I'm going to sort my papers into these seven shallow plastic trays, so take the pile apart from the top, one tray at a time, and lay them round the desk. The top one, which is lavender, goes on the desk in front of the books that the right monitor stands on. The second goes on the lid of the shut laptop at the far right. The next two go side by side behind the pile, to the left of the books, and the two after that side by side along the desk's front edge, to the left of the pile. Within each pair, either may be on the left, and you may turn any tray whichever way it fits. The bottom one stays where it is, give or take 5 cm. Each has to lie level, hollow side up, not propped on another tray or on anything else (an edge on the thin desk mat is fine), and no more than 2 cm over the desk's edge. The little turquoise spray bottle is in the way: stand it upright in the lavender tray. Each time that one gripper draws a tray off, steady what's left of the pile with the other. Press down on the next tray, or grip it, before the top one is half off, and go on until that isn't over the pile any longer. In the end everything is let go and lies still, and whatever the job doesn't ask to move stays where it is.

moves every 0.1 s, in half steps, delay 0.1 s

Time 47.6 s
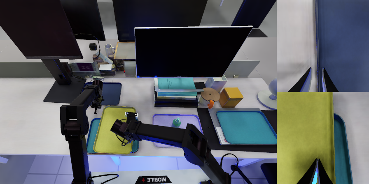C551 R482697337490586550598516491000 L424704387476593526505474596018

R500456492
R495436484500484496514 L502472500
R483418479508472494506 L502444498
R472424466514456495500 L501438478500516500500
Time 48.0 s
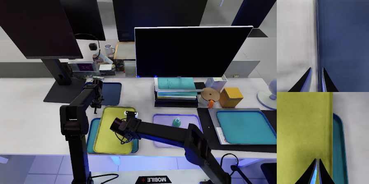C551 R482693335491588546599513496006 L424701386476594525505475597018

R468440462516446493500 L502442458500532502500
R466456462519440491506 L507462440500552504500
R464460464518440493507 L506476434500562504500
R464456464518440493507 L508480434502568504494
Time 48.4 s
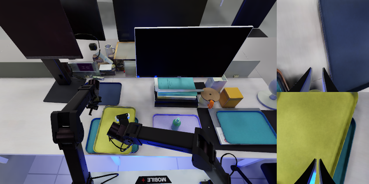C551 R477686326479586547594504535008 L425692375482594529530477593018

R462454464518440495500 L507480438504570504494
R464456464518438495505 L509480440504570504494
R464456464518438495500 L509482440502570506500
R464456462518440493506 L509484438502570506500
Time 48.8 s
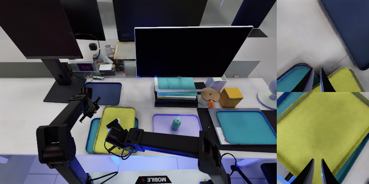C551 R471682319467584543573494568014 L426689361493594534565478572010

R462456462518440493500 L510486436502570504500
R462456460516438495506 L510484434502570504500
R462452460516438497500 L510486432500572504500
R462452460516440497505 L512486429500572506500
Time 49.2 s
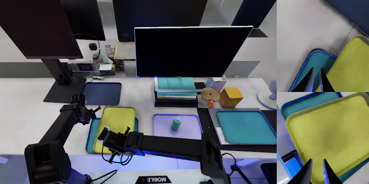C551 R466680312459584536545484588020 L426687350503594535588480544010

R460454458516442497500 L512488425500572504500
R470478466514456497500 L512488427500568504490
R479506475510466497500 L512488429500564502490
R487506487506482500500 L512492457500542500500
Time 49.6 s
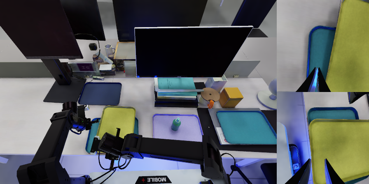C551 R461678305453584527511476596024 L427684334514595529599485501000

R490490497504494504500 L511498483500520498500
R490478501502498506500 L508500498502508498500
R492480500502500506500 L508500500
R492480500502500506500 L506498500
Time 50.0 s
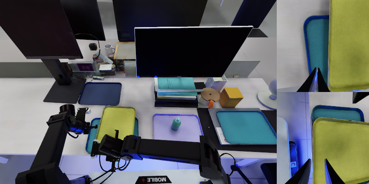C551 R460679304452584526508475597024 L428684332516595528599485494000

R492480502502500506500 L506498502
R494482502502500506500 L506500502
R494484500
R498488500
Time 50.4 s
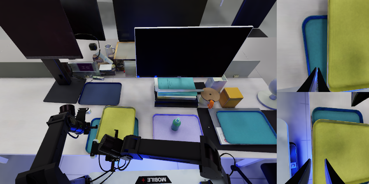C551 R460678304451583526508475596024 L428684332517594528598484493000

R498494500
hold
hold
hold
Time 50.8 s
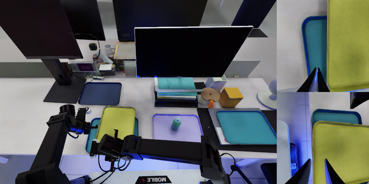C551 R459677304450583526508475596024 L428684332517594528598484492000

R500526500
R500554500
R502580500
R500588502
R500576502
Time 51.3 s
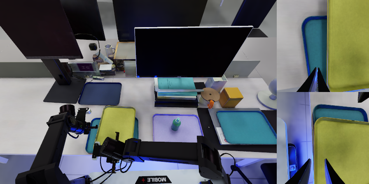C551 R460688304450582526509475596024 L428684332517594528598484492000

R500556502
R500530502
R502518502
R502514500
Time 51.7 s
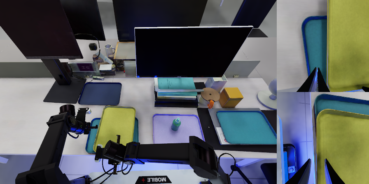C551 R459694304449582527509474596024 L428684332517594528598484492000

R504514500
R504514500500498496476
R504514500500498496476
R504512500498500498489
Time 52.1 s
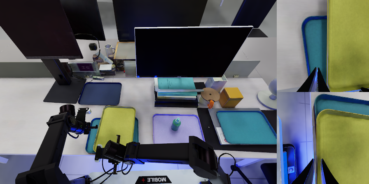C551 R459694304449582526508474596002 L428684332517594528598484492000

R504508500
R504508500
R504508498
R502508498
R504506498
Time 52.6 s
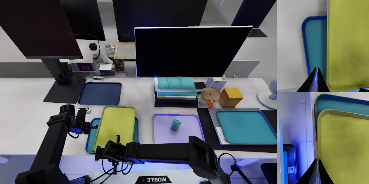C551 R459694304449582526508474596002 L428684332517594528598484492000

R504506498
R504506498
R502506498
R504506498
R504506498
R502506498
R502506498
R502506498
R502506498
R502506498
R504506498
R504496498
R502488498
R504490498500498496522
R504492498500498498522
R498488500500500500515
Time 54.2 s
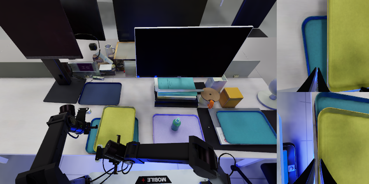C551 R461695304451583526507475596020 L428684332517594528598484492000

R494484502
R494484502
R492484502
R494486502
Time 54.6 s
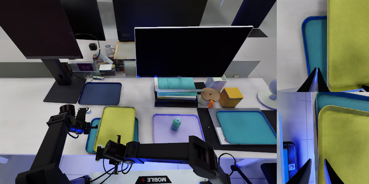C551 R460695304451583525507475596022 L428684332517594528598484492000

R496502500
R498520500
R498518500
R498510500
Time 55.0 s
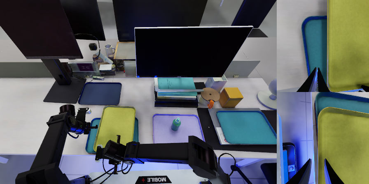C551 R460696304451583526507475596022 L428684332517594528598484492000

hold
hold
R498502500502500502478
R498502500502500502478
